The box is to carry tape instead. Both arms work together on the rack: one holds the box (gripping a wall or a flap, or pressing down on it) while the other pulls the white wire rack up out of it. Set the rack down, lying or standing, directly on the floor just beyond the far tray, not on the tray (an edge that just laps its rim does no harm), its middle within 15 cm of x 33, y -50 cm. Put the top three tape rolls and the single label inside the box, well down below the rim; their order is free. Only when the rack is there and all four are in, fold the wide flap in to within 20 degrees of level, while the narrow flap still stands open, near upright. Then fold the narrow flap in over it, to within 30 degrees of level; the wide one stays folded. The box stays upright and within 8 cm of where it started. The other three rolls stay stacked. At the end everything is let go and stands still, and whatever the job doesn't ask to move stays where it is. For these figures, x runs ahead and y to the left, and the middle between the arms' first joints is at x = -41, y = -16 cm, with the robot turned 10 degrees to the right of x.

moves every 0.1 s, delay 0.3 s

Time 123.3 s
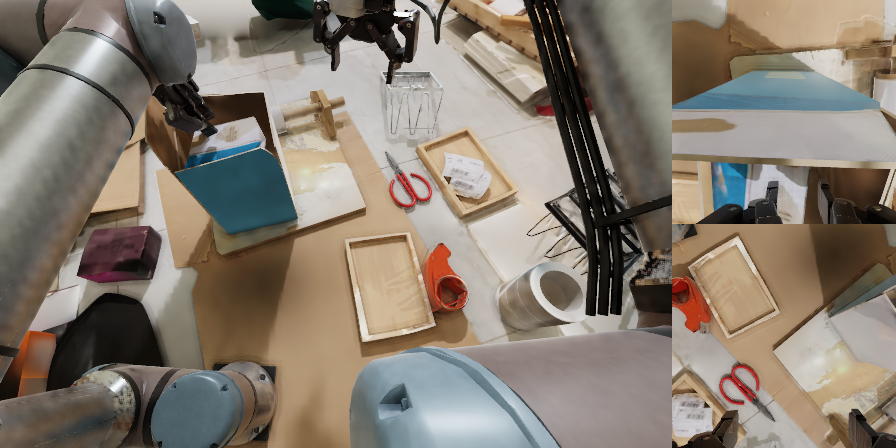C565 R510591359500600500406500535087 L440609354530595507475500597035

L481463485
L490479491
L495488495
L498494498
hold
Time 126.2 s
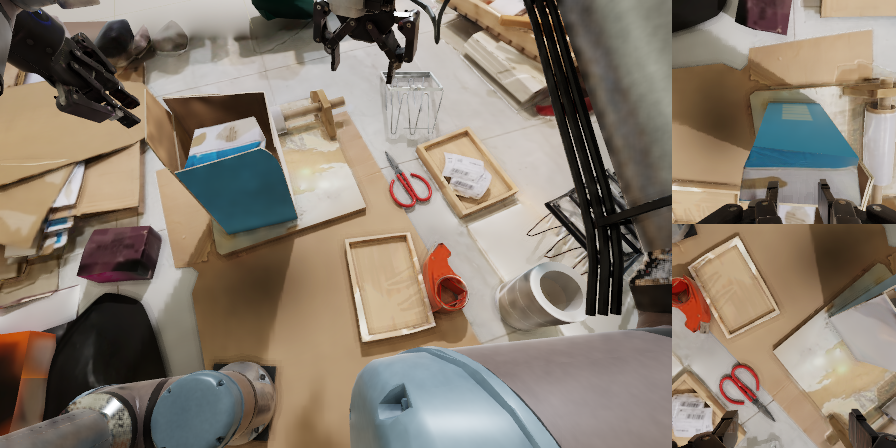C565 R510591359500600500406500535087 L420592342530595507475500597035

L516514503
L518512504
L519510506
L521510506
L520509506
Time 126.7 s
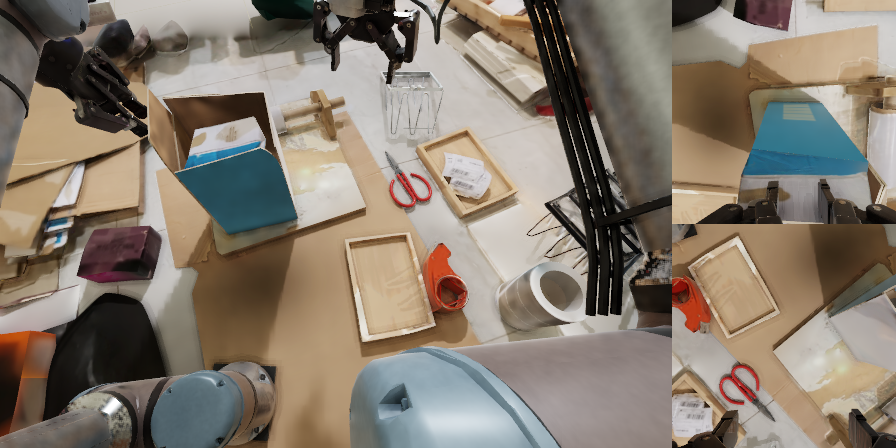C565 R510591359500600500406500535087 L422597342530595508475500597035

L519510506
L517510506
L515511506
L514511506
L513511505
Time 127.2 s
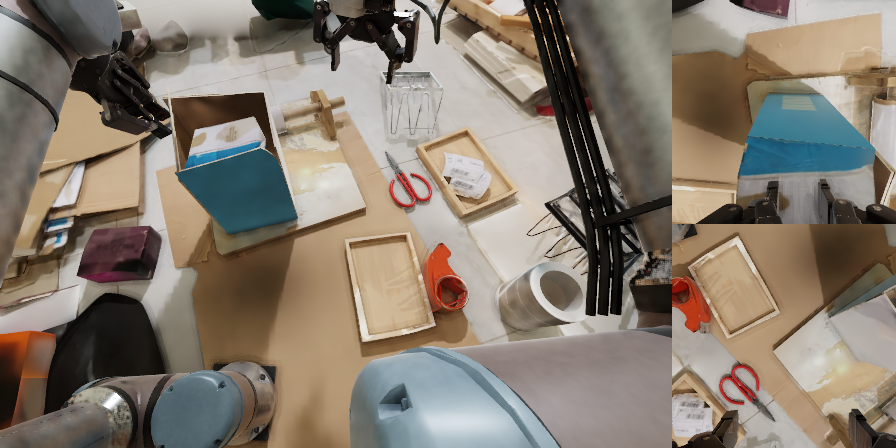C565 R510591359500600500406500535087 L428600344530595508475500597035

L512510505
L509509504
L508508504
L506508503
L505508503
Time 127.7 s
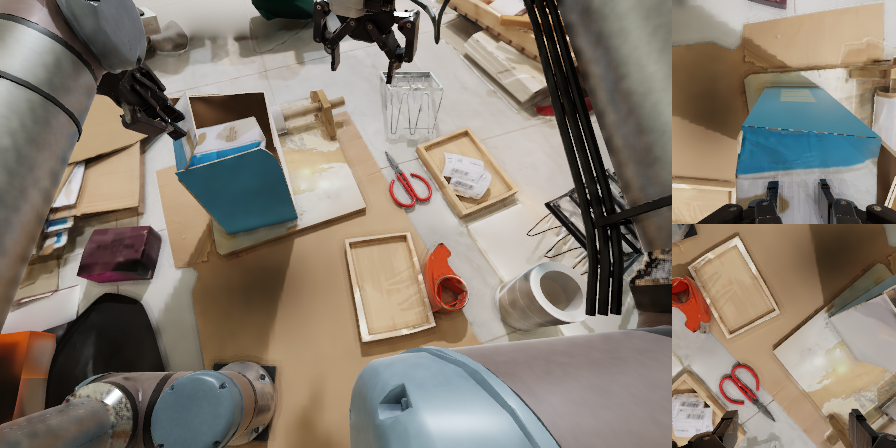C565 R510591359500600500406500535087 L432604346530595508475500597035

L505508503
L504508503
L504508502
L503507502
L503506502
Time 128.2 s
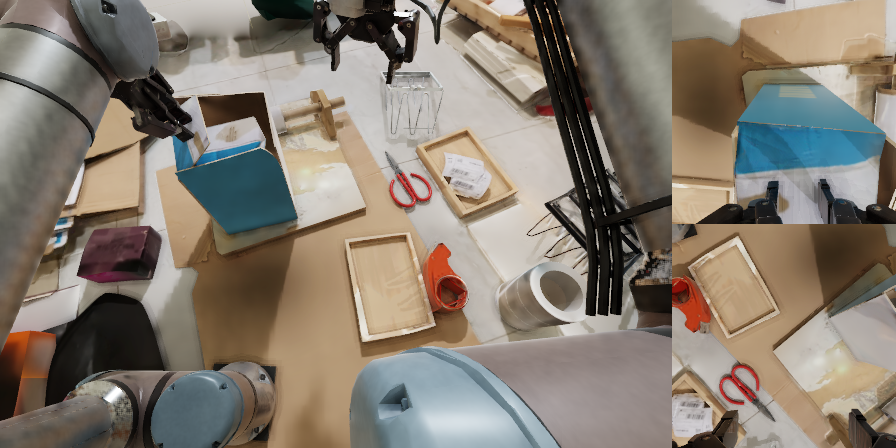C565 R510591359500600500406500535087 L434606347530595508475500597035

L503506502
L503505502
L502505501
L502504501
L502504501
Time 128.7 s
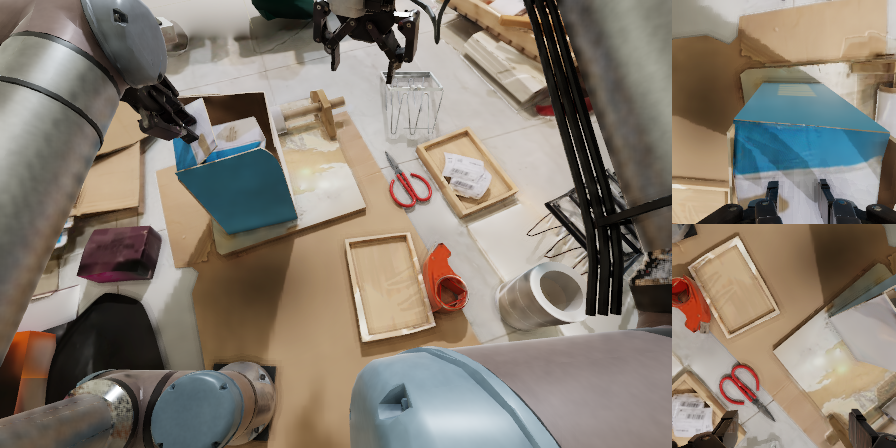C565 R510591359500600500406500535087 L435608348530595508475500597035

L502504501
L502504501
L502504501
L502504501
L502504501
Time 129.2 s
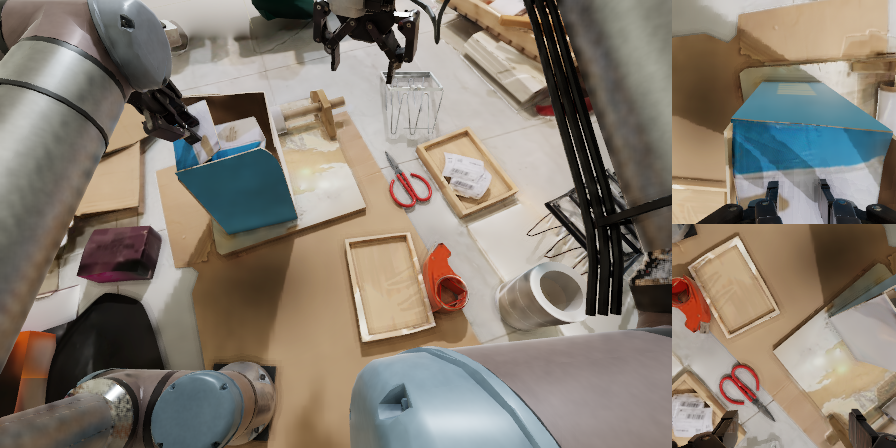C565 R510591359500600500406500535087 L436609348530595508475500597035

L502504501
L502504501
L501503501
L501502501
hold
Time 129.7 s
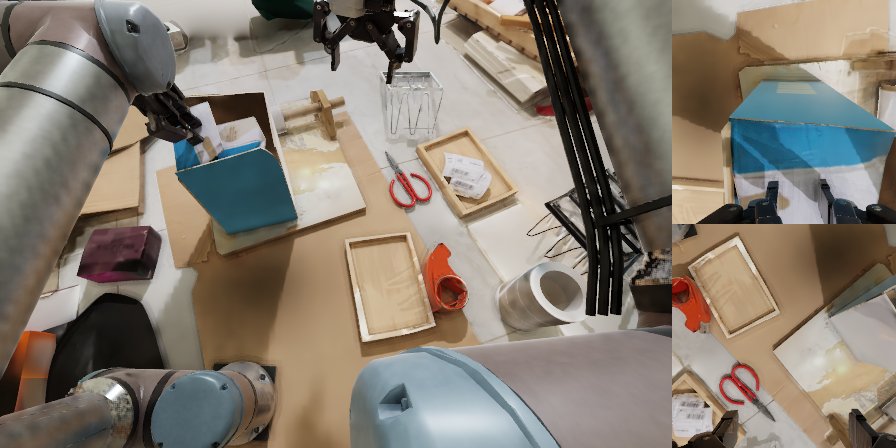C565 R510591359500600500406500535087 L436610348530595508475500597035

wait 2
L495485497500500498500
L485450489501500493500
L476415478503500488500
L474405474504500487500
L479422477504500490500
L486447483503500493500
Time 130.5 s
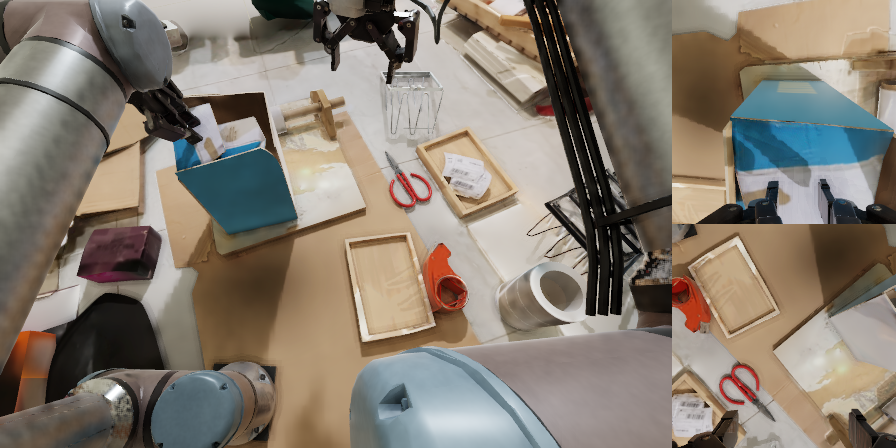C565 R510591359500600500406500535087 L435607348532595508475501597035

L492470490502500496500
L496484495
L498492497
L499495498
L500497499
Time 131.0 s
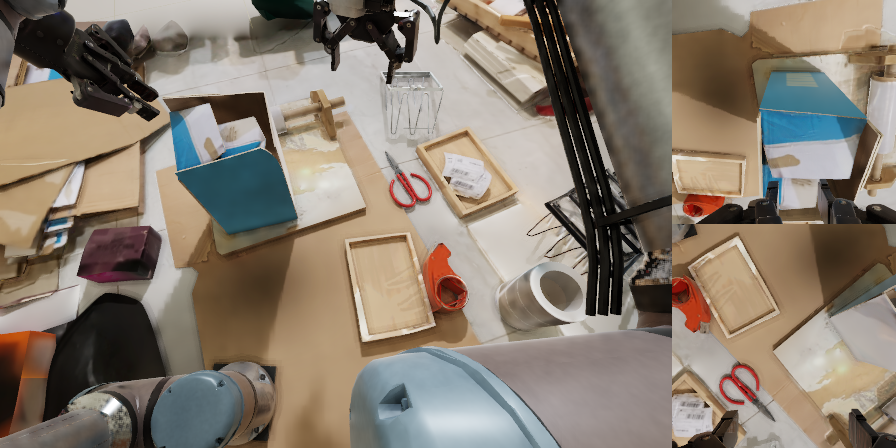C565 R510591359500600500406500535087 L430587342540591511475500597035

hold
hold
hold
hold
hold
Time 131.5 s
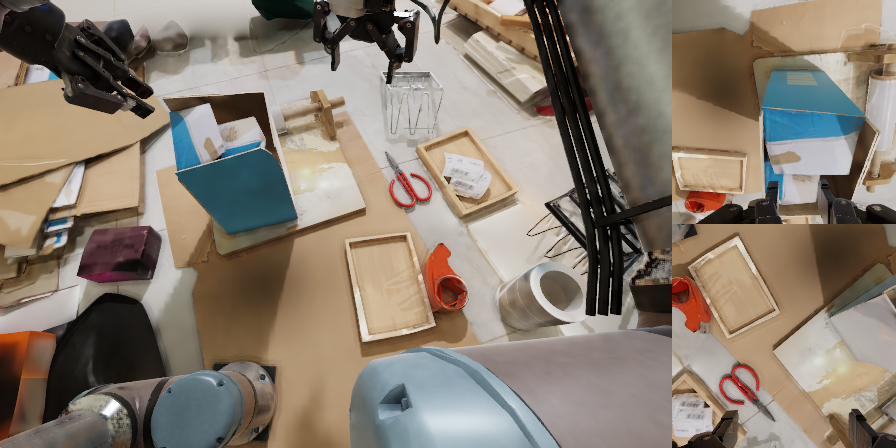C565 R510591359500600500406500535087 L429585342541590511475500597035

hold
hold
hold
hold
hold
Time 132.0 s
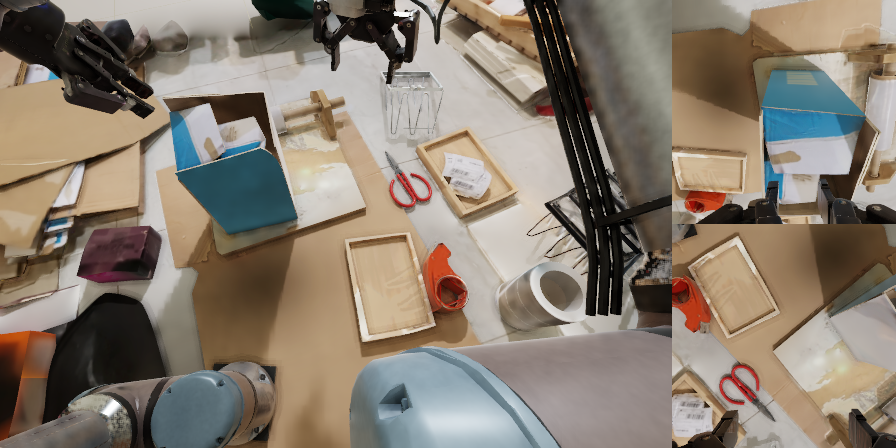C565 R510591359500600500406500535087 L429585342541590511475500597035

hold
hold
hold
hold
hold
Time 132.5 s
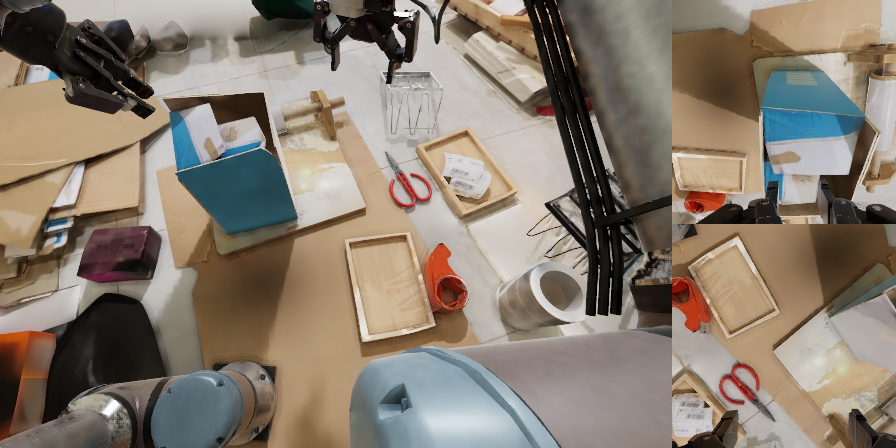C565 R510591359500600500406500535087 L429585342541590511475500597035

done
